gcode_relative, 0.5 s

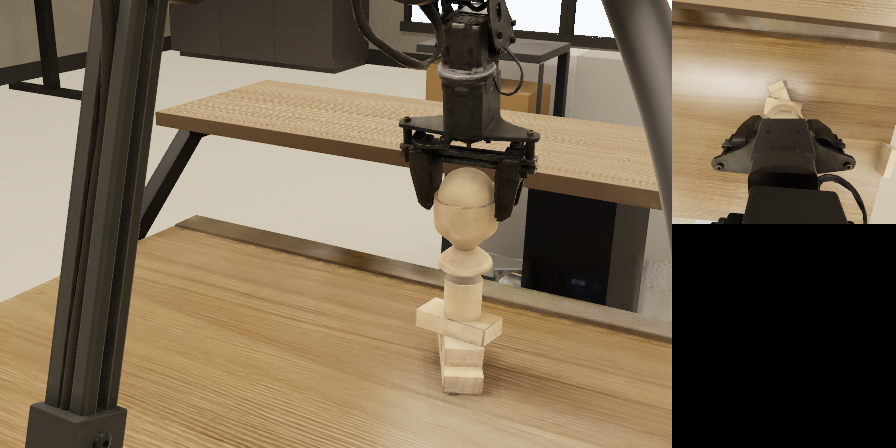R 404 2 141, 20 2 -98, 9 -100 -1, 47. Camera -192 -234 352, 81 47 -35, 50 -86 0

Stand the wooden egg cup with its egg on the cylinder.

G91 G1 X-0.5 Y-0.4 Z0.0 A0.0 B0.0 C0.0 S2.6
